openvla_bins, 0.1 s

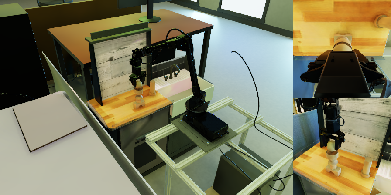R -45 -75 1211, 0 83 56, 82 -32 47, 41. Camera 766, 0 -83 -56

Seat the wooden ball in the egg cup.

128 129 129 128 128 128 0
